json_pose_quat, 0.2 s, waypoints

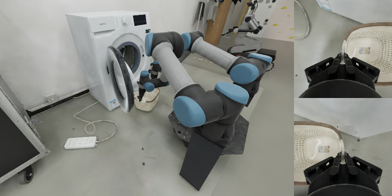R 804 -200 169, 15 6 -99, 35 -94 -1, 10. L 701 76 170, 16 6 -99, 35 -94 0, 10. Camera -64 766 948, 56 -57 -60, -71 -70 0
{"right": {"position": [0.804, -0.200, 0.169], "rotation": [0.017, -0.981, -0.176, -0.082], "gripper": 0.010}, "left": {"position": [0.701, 0.076, 0.170], "rotation": [0.016, -0.981, -0.175, -0.085], "gripper": 0.010}}

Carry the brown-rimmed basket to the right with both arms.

{"right": {"position": [0.804, -0.200, 0.194], "rotation": [0.017, -0.981, -0.177, -0.082], "gripper": 0.000}, "left": {"position": [0.702, 0.076, 0.193], "rotation": [0.016, -0.981, -0.175, -0.086], "gripper": 0.000}}
